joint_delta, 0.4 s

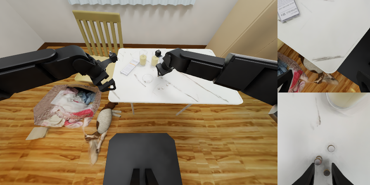R joints -60 30 81 -88 -68 -28 65, 613 -118 30, 24 13 -96, 49 -87 1, 25. L joints 63 -55 -80 118 71 7 -67, 484 171 121, 19 -28 -94, -82 -57 0, 99. Torso joints 120. Base. Camera 218 24 468, 50 0 -87, 0 -100 0

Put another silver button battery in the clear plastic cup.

R502494500500500501500501 L500500500500500500500501 B500500500
